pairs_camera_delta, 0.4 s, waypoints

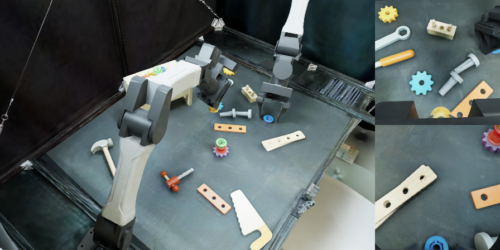R 289 -29 1130, -21 95 24, -94 -26 23, 58. L 87 -64 1084, 43 22 88, 70 53 -48, 20. Camera 833, 0 -67 -74

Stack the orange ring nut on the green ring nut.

R: position x=-1 y=-1 z=+0 rotation rx=-0.5 ry=+0.0 rz=+0.0 grip=+1 | L: position x=+13 y=+58 z=-118 rotation rx=-2.1 ry=-0.8 rz=+2.4 grip=-20
